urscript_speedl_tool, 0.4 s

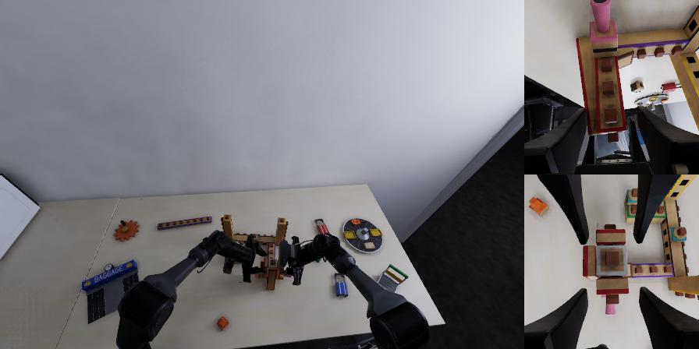R 101 819 327, -49 87 8, 6 -6 100, 56. L 22 823 332, 71 71 0, 6 -6 100, 57. Camera 971, 2 72 69, 100 -2 0

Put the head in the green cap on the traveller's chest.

speedl(in_tool([-0.002, 0.001, -0.005, 0.00, 0.00, 0.00]), a=5) # right
rq_move(108) # right
speedl(in_tool([-0.001, 0.001, -0.005, 0.00, 0.00, 0.00]), a=5) # left
rq_move(108) # left
